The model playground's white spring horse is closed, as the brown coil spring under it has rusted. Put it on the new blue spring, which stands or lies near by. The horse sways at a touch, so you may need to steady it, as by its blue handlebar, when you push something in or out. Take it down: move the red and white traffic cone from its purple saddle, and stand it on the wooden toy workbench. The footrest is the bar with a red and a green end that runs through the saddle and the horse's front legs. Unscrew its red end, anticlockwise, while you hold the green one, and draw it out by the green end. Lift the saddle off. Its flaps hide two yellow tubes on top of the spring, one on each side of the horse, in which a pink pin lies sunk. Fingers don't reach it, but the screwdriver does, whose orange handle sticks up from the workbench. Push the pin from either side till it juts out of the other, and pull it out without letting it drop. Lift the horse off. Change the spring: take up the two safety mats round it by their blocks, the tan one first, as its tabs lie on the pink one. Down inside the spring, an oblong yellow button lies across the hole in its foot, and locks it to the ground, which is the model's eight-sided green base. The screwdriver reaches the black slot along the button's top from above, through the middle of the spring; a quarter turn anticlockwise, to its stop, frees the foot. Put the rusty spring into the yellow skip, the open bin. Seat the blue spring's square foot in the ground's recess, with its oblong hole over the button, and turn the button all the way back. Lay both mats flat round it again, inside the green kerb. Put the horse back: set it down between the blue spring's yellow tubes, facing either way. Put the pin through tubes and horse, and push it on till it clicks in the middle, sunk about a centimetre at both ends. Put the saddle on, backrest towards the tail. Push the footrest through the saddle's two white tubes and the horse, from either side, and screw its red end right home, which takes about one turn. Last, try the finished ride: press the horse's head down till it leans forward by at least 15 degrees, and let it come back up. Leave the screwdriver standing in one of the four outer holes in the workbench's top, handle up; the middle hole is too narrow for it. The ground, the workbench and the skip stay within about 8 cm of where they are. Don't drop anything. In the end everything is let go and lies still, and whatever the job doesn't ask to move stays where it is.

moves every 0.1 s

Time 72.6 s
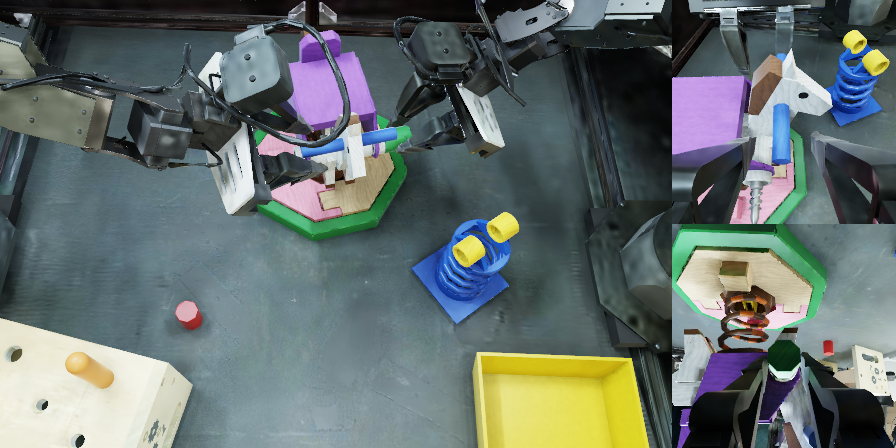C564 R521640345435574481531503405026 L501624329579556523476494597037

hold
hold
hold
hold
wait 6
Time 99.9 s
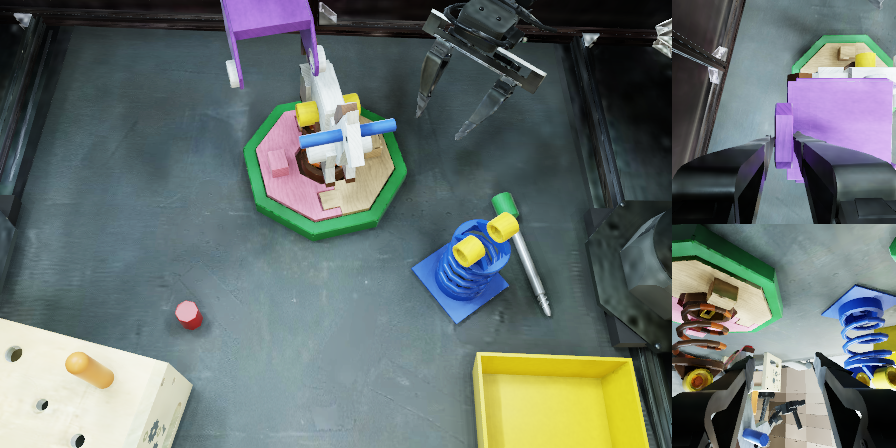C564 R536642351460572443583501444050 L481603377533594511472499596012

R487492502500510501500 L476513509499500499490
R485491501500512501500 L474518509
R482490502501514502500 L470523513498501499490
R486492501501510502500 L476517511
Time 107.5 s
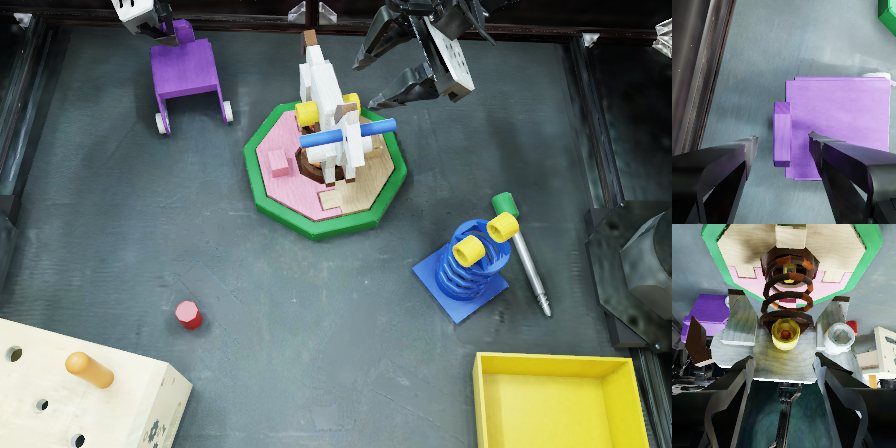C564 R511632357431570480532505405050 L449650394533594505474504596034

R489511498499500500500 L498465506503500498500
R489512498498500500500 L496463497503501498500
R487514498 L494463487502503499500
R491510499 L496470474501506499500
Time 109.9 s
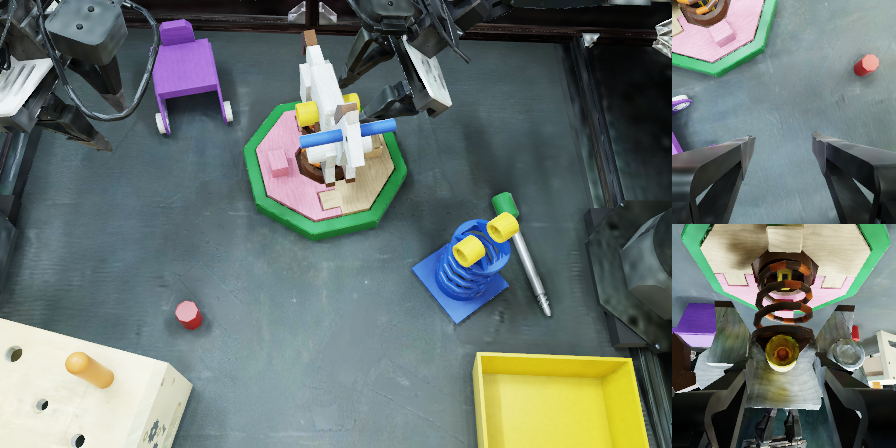C564 R507637356433571478532501405050 L446627335541590485525504597039

R502502498 L502498464499508500500
R502501499 L503496457499511500500
R502501499 L502498470499508500500
R502501499 L501498470499508500500
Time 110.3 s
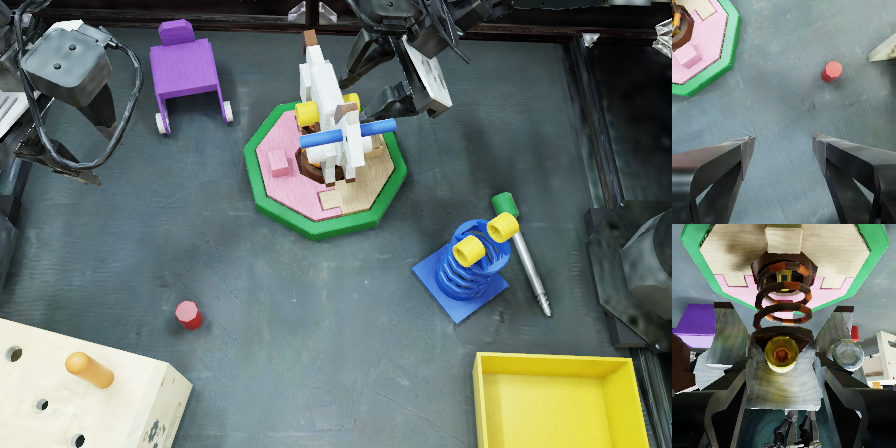C564 R507638356433571478532501405050 L446625323541589481535504594039

R502501499 L501497466499508500500
R502501499 L502496457499511500500
R502501499 L501499470500508501500
L502498471500508500500
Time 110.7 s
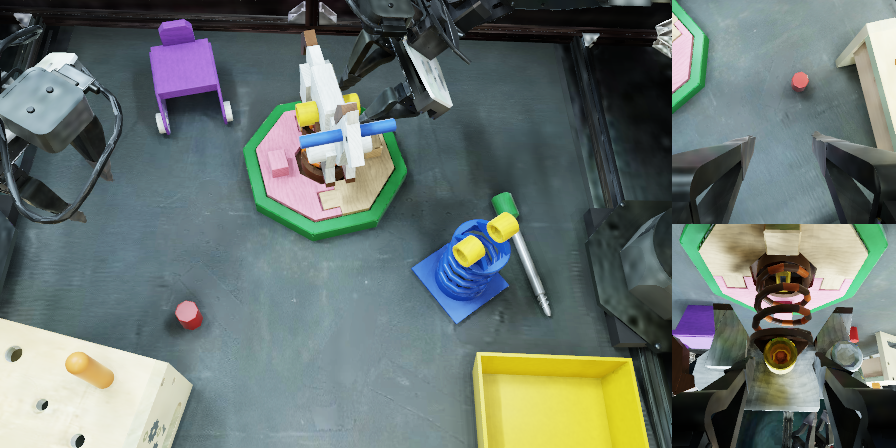C564 R507638355433571478532501405050 L446623312539589476544505590039

L503497467500508500500
L503496458499511499500
L502497470500508499500
L503495471500507499500
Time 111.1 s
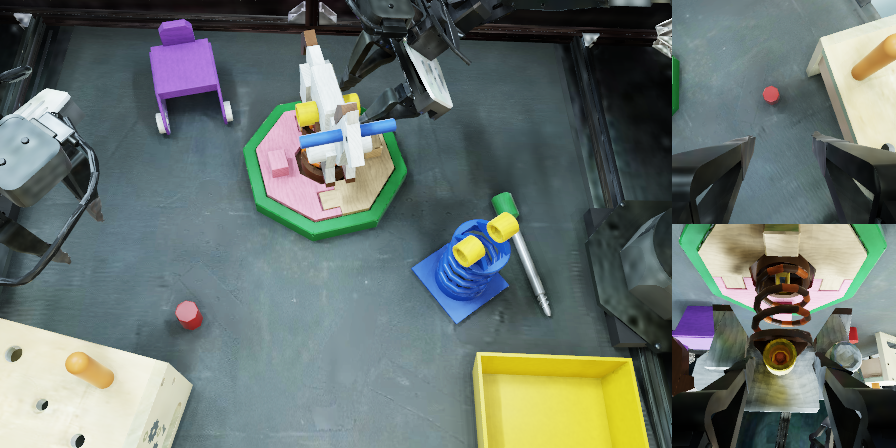C564 R508638355433571478532501405050 L445622301538588472552505585039

L504494468500508499500
L505491458500511498500
L506493470500508499500
L506494473500507499500
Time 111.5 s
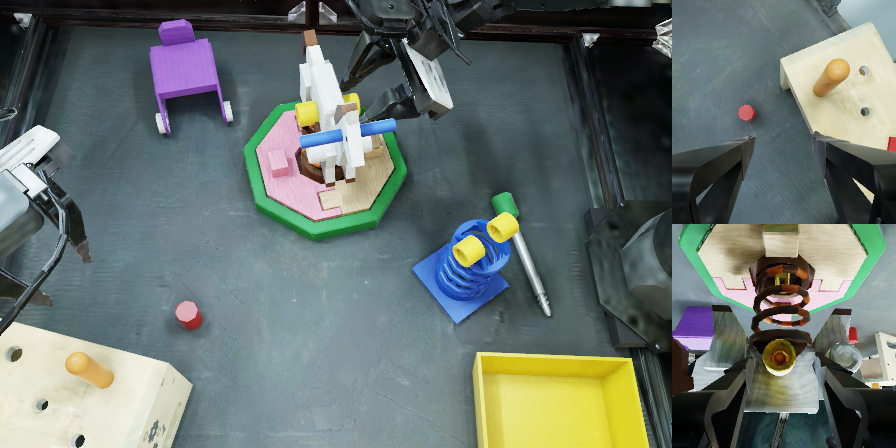C564 R508638355433571478532501405050 L444620290536587468561505579039

L506495475500506499500
L506493472500507498500
L505495475500506499500
L506495482500504499500
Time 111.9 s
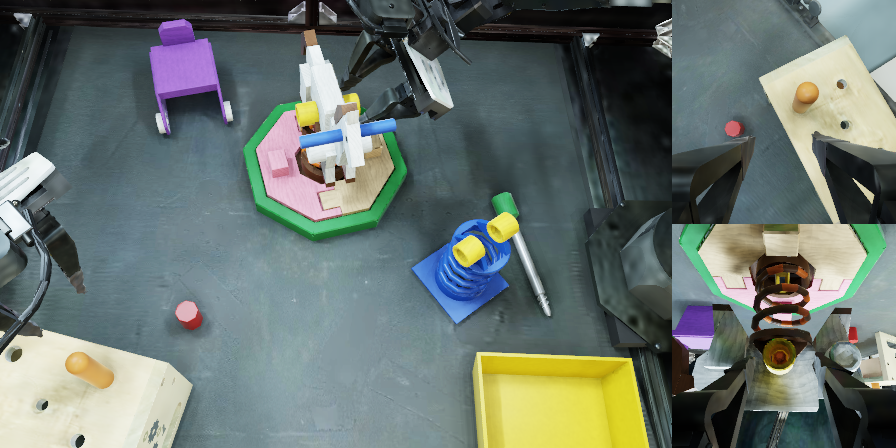C564 R508638355433571478532501405050 L445619282535587465566504575039

L505496486500503499500
L505496487500503499500
L505496487500503499500
L505497487500503499500
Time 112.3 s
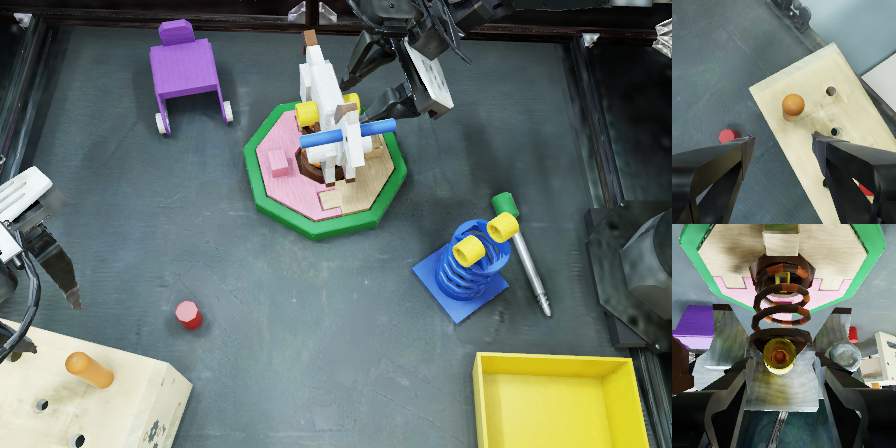C564 R508638355433571478532501405050 L445618278534587463568504573039

L505497488
L505497488500503499500
L505496489
L505497492
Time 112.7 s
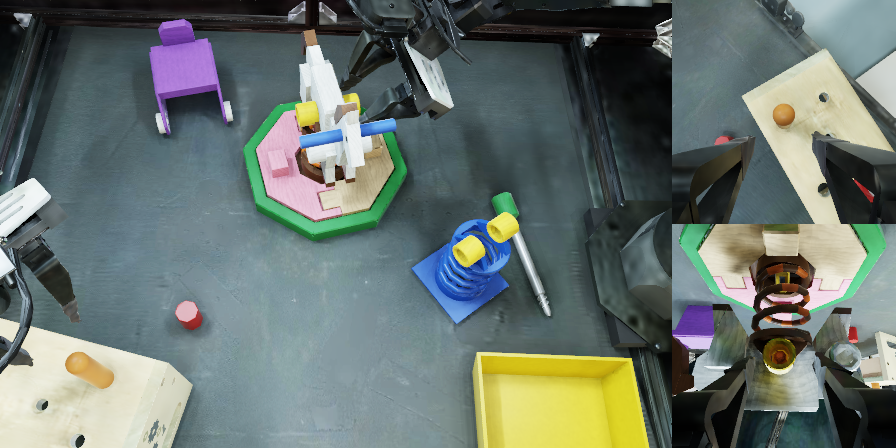C564 R508638355433571478532501405050 L445618276533586463570504571039

L505497494
L504498495
L504498496
L504498496
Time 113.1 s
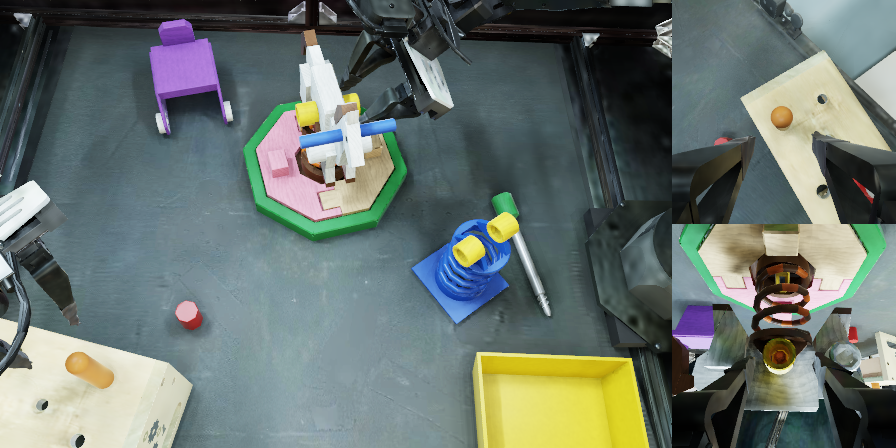C564 R508638355433571478532501405050 L445618275533586462570504571039

L504498496
L504498496
L504498497
L504498496
L504498496
L504498496
L504498496
L504498496
L504498496
L504498496
L504498496
L504498497
L504498496
L503499497
L503499497
L503499498
L503499498
L503499498
L503499498
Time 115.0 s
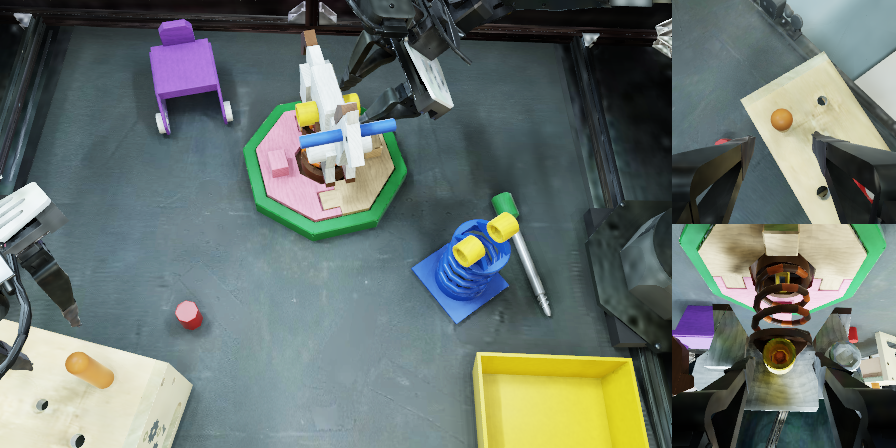C564 R508638355433571478532501405050 L445618275534586462570504571039

L503499498
L502499498
L501499498
hold
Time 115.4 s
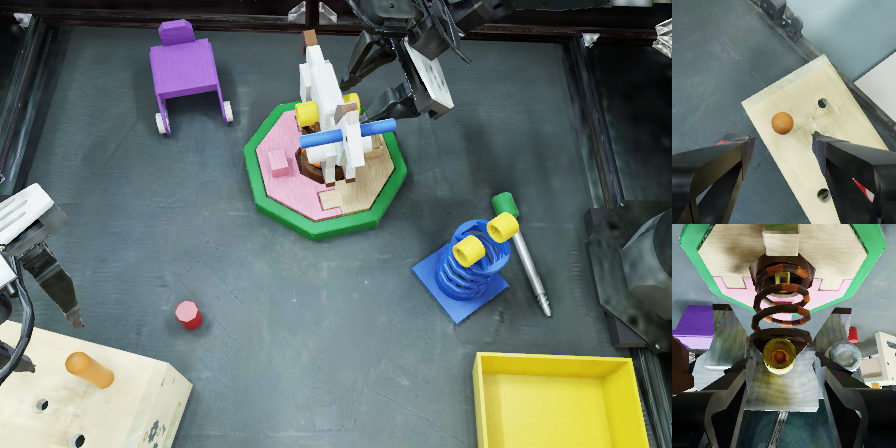C564 R508638355433571478532501405050 L446617275534586462571504571039

hold
hold
R500500500500500500460 L498514499501501501500
R500500500500500500460 L497526498501501502500
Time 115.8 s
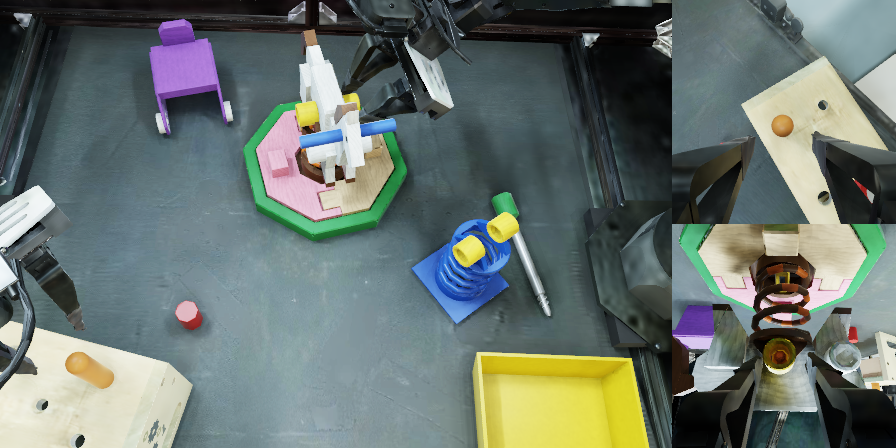C564 R508638355433571478532501405032 L446619274534586462571503571039

R500500501500500500464 L496527499501501503500
R500500499500500500474 L498527498501501503500
R500500499500500500474 L499525497
R500500499500500500474 L499521497
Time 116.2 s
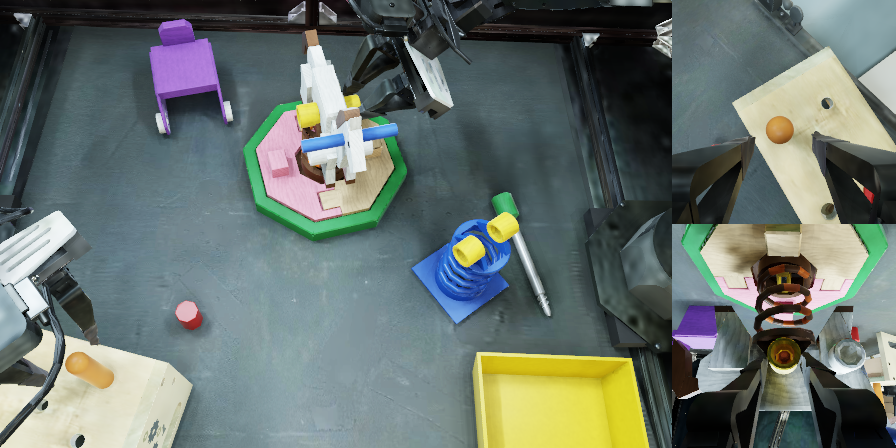C564 R508638356433571479531501405028 L447626273532587463571504571039

L499519497
L499518498
L499517498
L498515499
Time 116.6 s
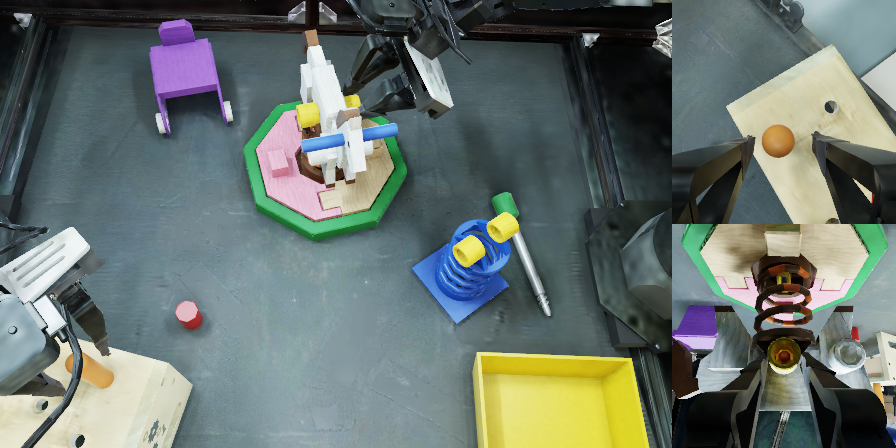C564 R508638356433571479531501405028 L448630272532587463571504571039

L497512499
L496509500
L496506501
L497503501500500500500
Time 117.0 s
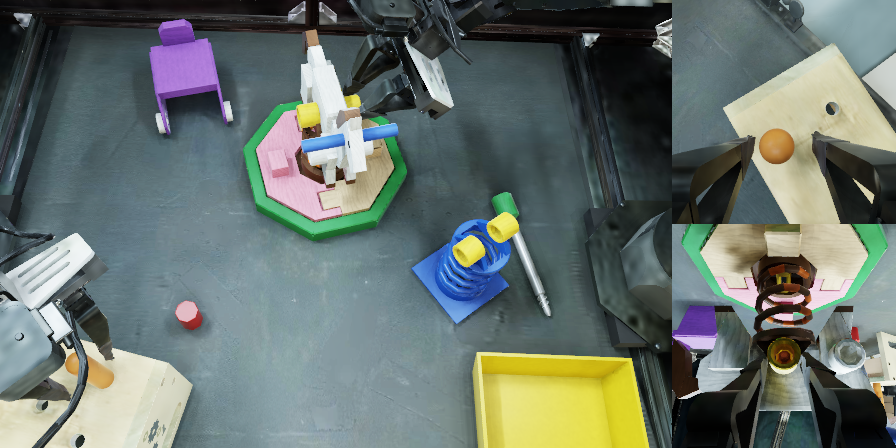C564 R508638356433571479531501405028 L448632271532587463571504571039

L499500501
L500497502499500499500
L500496502
L500496502
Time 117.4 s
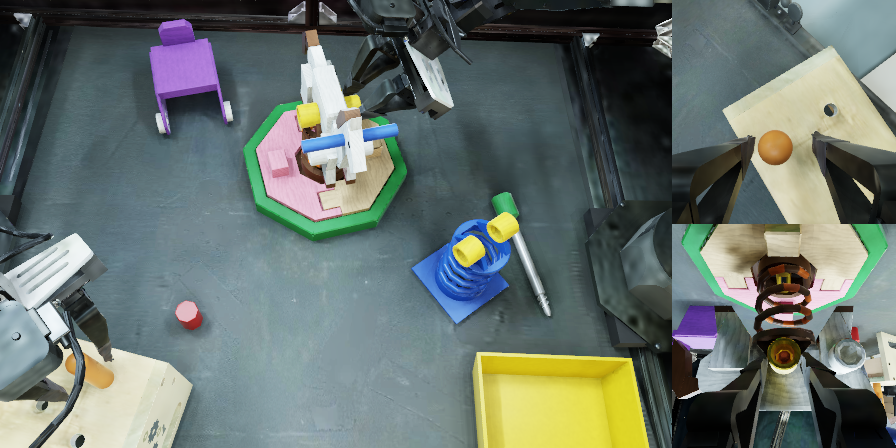C564 R508638356433571479531501405028 L448631271532587462571504570039

L500497503
L501498503
L501498503
L501498503
L501498503
L501498503
L501498503
L501498503
L501498503
L501498503
L501498503
L501498503
L501498503
L501498503
